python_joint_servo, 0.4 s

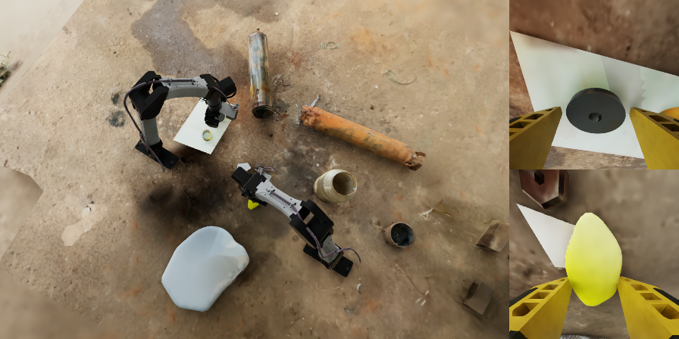R joints 80 121 86 -56 0 73, 63 -53 11, -1 -2 -100, 13 -99 2, 57. L joints -25 108 68 -51 0 48, 295 296 18, -1 1 -100, -96 -29 1, 88. Camera -76 -133 1139, 20 13 -97, 52 -86 0
right.servo_j([1.404, 2.111, 1.495, -0.980, 0.007, 1.278])
right.gripper.move(0.057)
left.servo_j([-0.440, 1.890, 1.187, -0.887, 0.004, 0.836])
left.gripper.move(0.088)

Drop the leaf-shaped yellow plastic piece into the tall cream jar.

right.servo_j([1.404, 2.111, 1.505, -0.989, 0.007, 1.278])
right.gripper.move(0.016)
left.servo_j([-0.441, 1.887, 1.261, -0.965, 0.003, 0.825])
